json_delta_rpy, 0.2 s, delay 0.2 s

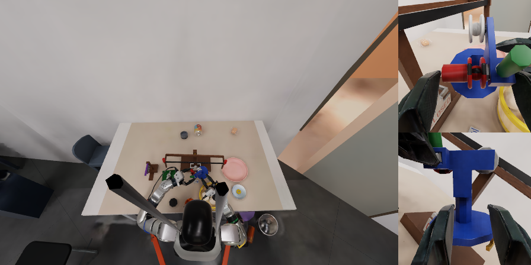R 300 -22 172, 73 63 25, 42 -71 57, 33. L 305 51 197, 50 -86 -8, -87 -49 -9, 63. Camera -71 -6 1077, 63 2 -78, 3 -100 0

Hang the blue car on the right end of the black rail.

{"right": {"position": {"x": 0.8, "y": -0.9, "z": 0.2}, "rotation": {"roll": -0.2, "pitch": -0.6, "yaw": 0.0}, "grip": 0.40}, "left": {"position": {"x": 0.3, "y": -1.0, "z": 0.6}, "rotation": {"roll": -0.1, "pitch": -0.3, "yaw": 0.4}, "grip": 0.27}}
